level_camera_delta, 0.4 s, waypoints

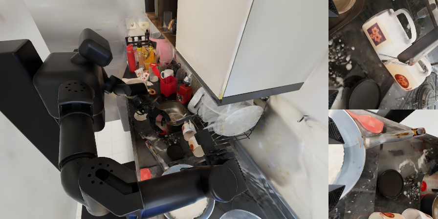R 105 633 323, -32 85 41, 90 13 43, 63. L 21 758 657, 70 65 -31, -41 1 -91, 103. Camera 837, 0 67 74, 100 0 0

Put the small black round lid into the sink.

R500500500500500500501 L506522391513540522500
